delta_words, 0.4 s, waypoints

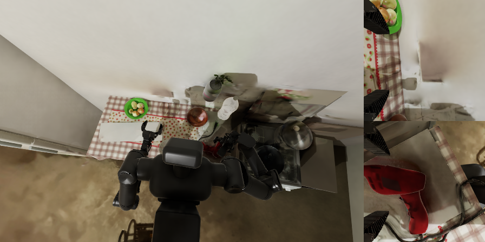R 320 1246 194, -7 99 -8, -81 -1 59, 105. L -206 1196 386, 19 28 94, 98 3 -21, 105. Camera 1350, 1 95 31, 100 -1 0

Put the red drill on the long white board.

R left 2 down 78 near 13 cw 1 open 1
